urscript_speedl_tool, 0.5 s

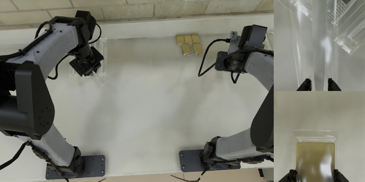R 329 632 380, 8 87 48, 98 1 -18, 34. L -183 616 338, -2 100 2, 73 0 68, 17. Camera 702, -2 92 39, 100 2 0

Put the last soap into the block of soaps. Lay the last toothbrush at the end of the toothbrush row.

speedl(in_tool([0.027, -0.141, 0.025, 0.10, -0.01, -0.18]), a=5) # right
rq_move(255) # right
speedl(in_tool([0.101, -0.040, 0.007, -0.02, 0.00, 0.39]), a=5) # left
rq_move(255) # left
